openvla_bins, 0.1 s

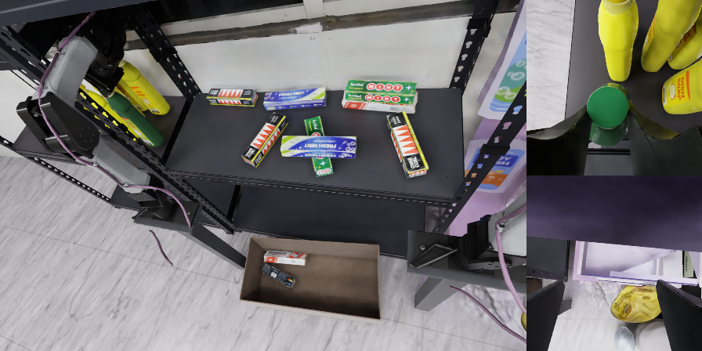R 653 -13 388, 37 -47 80, 92 4 -39, 87. L -478 -261 903, -65 19 74, 27 -85 45, 32. Camera 732, -30 -48 -82

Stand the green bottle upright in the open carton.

128 128 128 128 128 128 255 128 128 128 129 128 128 0
